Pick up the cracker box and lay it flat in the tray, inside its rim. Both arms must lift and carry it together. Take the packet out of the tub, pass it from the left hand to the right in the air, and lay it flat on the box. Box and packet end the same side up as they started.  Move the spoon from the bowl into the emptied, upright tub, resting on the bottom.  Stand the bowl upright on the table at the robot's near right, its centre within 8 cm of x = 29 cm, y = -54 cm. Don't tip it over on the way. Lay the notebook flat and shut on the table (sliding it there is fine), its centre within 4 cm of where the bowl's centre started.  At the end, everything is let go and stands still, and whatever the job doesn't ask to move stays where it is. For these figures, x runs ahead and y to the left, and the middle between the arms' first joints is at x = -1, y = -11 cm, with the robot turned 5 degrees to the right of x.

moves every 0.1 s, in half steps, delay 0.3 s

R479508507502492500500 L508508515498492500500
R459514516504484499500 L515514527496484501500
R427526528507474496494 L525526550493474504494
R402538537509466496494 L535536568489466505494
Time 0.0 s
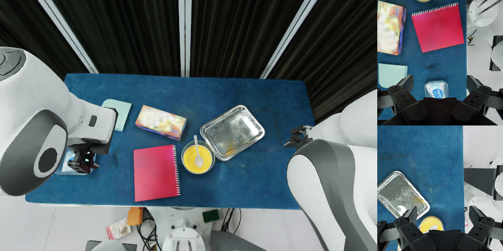C568 R573634278500600500492500400085e562548160 L448633286499600498491498400085e438549169

R377552543512456497489 L546550587484458504489
R364564548510452500494 L554558602482454502495
R356570552510448500489 L556564612480448501490
R353572555511446501494 L559566615477446499495
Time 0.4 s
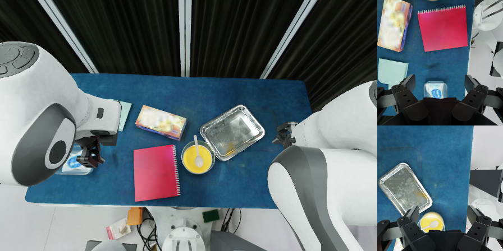C568 R564635282503600505503505400079e563548161 L450635290498600498503498400079e439546175

R351572557511444501489 L560566617477444499489
R349572558509444504495 L560564619479444497494
R349572558509444504490 L562564619481444497490
R346568561509444504495 L562562617480444495495
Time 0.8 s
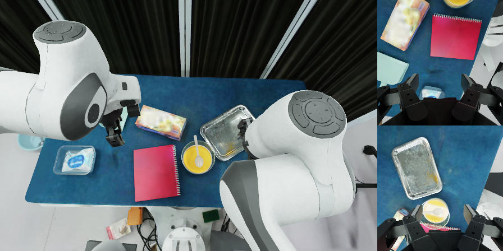C568 R543641289502599514529513405068e565545168 L457642303498599490528491404069e442541197

R345566563510444506489 L561562613480444495490
R343566565508444506494 L560560611480444493494
R344568567508444506489 L562560608479444491490
R344570567508444506495 L562558608479444491495
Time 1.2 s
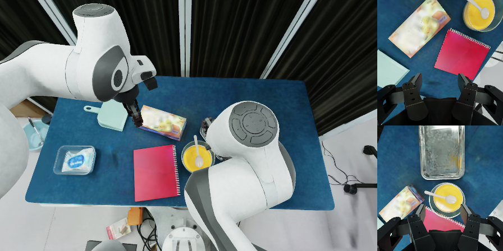C568 R522649297497597523554521419058e564541182 L464650319502598482553483417058e444542220

R342574570508444508484 L563560606479444491483
R342576570510442508489 L563564606479444491488
R351592565508446508489 L562582602481446488489
R361608563508450508500 L559598597483448488500
